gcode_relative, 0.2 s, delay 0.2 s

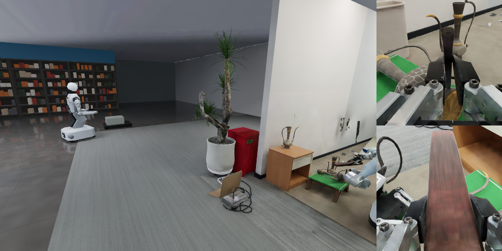R 346 -159 384, 43 76 -50, 87 -49 1, 40. L 343 -156 289, 65 -75 -15, -75 -66 1, 10. Camera -285 2298 1271, 83 -50 -24, -51 -86 0

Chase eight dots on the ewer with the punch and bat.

T1 G91 G1 X-0.3 Y-0.3 Z-0.2 A0.0 B0.0 C0.0 S0.0
T2 G91 G1 X-0.1 Y1.3 Z1.6 A5.6 B4.5 C0.2 S0.0
